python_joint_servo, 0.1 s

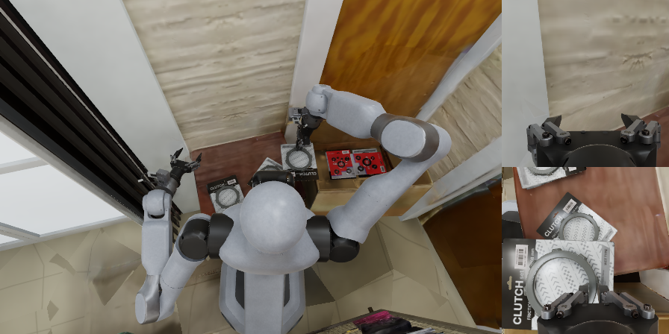R joints -89 -68 56 103 75 -19 -61, 413 -135 187, -3 13 -99, 99 10 -2, 13. L joints 100 -62 -72 -135 -42 35 21, 415 324 155, 92 -27 -29, -27 -96 3, 90. Camera -176 34 1165, 45 2 -89, 2 -100 -2
right.servo_j([-1.559, -1.195, 0.970, 1.792, 1.316, -0.337, -1.073])
right.gripper.move(0.013)
left.servo_j([1.745, -1.075, -1.260, -2.360, -0.725, 0.613, 0.370])
left.gripper.move(0.090)

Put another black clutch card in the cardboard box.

right.servo_j([-1.533, -1.151, 0.917, 1.759, 1.259, -0.288, -1.131])
right.gripper.move(0.000)
